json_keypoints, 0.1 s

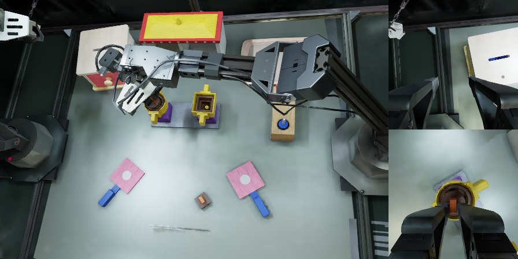R 105 81 120, 9 15 -98, 86 -52 0, 8. L 235 385 231, 43 -4 -90, -9 -100 0, 43. Camera -241 -192 854, 33 20 -92, 7 -98 -18
{"right": {"points": [94.7, 62.2, 237.9, 93.1, 88.0, 119.8, 117.3, 73.3, 119.7]}, "left": {"points": [182.7, 390.5, 339.1, 231.7, 353.8, 231.1, 237.6, 417.0, 231.0]}}

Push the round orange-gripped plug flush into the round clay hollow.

{"right": {"points": [95.8, 62.0, 233.1, 97.7, 84.1, 114.7, 114.8, 73.7, 114.7]}, "left": {"points": [182.4, 390.4, 339.0, 231.6, 353.4, 231.2, 237.5, 417.0, 231.0]}}
